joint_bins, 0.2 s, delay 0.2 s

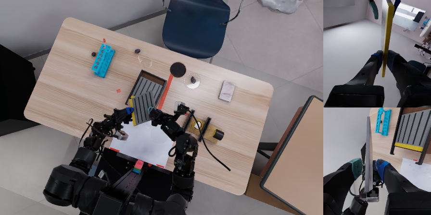R joints 17 12 -12 110 69 -27 -70, 313 11 292, 41 80 -44, 13 -52 -84, 23. L joints 4 -13 3 65 39 31 -71, 293 86 245, 62 -62 48, 14 -52 -84, 5. Camera 216 -62 1137, 14 5 -99, 33 -94 0

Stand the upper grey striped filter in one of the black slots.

129 128 128 129 128 128 128 0 128 128 128 128 128 128 128 0
